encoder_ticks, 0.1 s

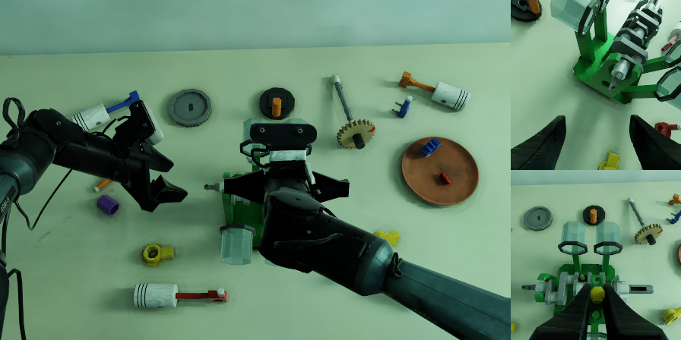R joints 58 100 -79 -41 59 78, 324 -29 223, 65 -3 -76, -5 -100 0, 13. L joints 0 106 -69 -46 62 83, 353 154 144, 7 -64 -77, -88 -40 25, 65. Camera 18 12 855, 44 0 -90, -2 -100 -1
2711,3189,1149,1581,2718,2936,13,2042,3253,1267,1528,2751,2996,65

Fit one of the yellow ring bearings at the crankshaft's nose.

2716,3228,1136,1543,2691,2979,0,2084,3245,1294,1503,2764,3013,65
